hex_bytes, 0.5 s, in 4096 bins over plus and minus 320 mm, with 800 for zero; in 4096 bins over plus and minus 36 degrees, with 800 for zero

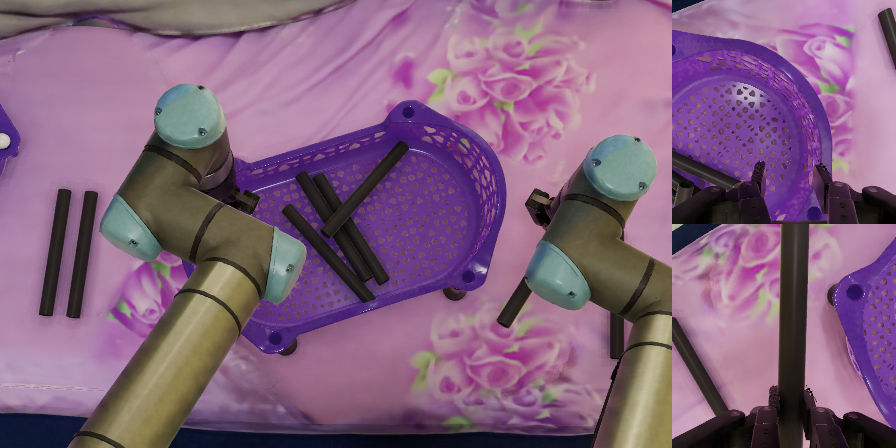R 317 1275 313, 0 100 0, -83 0 56, 20. L -171 1263 355, -3 100 -5, -91 -1 40, 42. Camera 1433, 0 97 25, 100 0 0

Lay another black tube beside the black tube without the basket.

7396909EA7F17F62FEFEF59F5688457F984B9B485E
